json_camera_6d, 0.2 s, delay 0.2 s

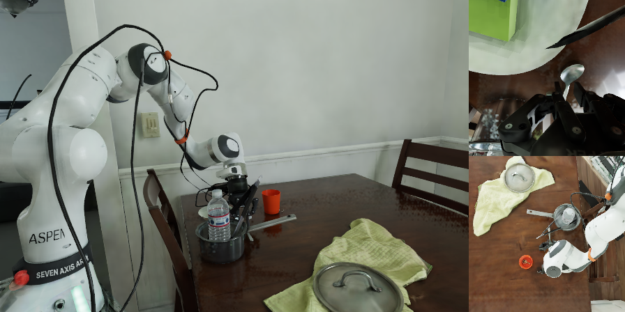R 34 244 1017, 15 94 -30, 97 -7 24, 27. Camera 478, -5 -98 -21
{"arm": {"position": [0.034, 0.244, 1.017], "rotation": [-0.204, 0.330, 0.922, 0.968, -0.075, 0.241], "gripper": 0.027}}

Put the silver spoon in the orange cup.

{"arm": {"position": [0.040, 0.252, 1.008], "rotation": [-0.177, 0.387, 0.905, 0.968, -0.099, 0.232], "gripper": 0.027}}
